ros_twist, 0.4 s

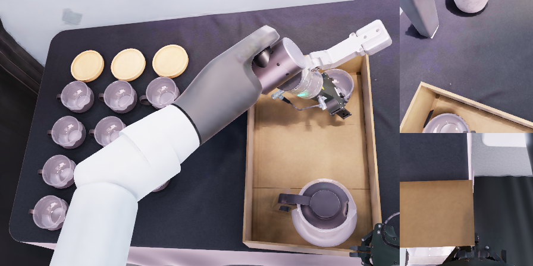R 247 -72 83, -1 71 -71, -100 -1 0, 3. L 554 -41 57, 20 -45 -87, -91 -41 0, 5. Camera 160 -1 875, 34 28 -90, 13 -96 -25

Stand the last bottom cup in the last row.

right_twist: {linear: {x: 0.000, y: 0.000, z: 0.000}, angular: {x: 0.00, y: 0.00, z: 0.00}}
right_gripper: {position: 0.000}
left_twist: {linear: {x: -0.012, y: 0.015, z: 0.154}, angular: {x: 0.00, y: 0.01, z: 0.00}}
left_gripper: {position: 0.000}
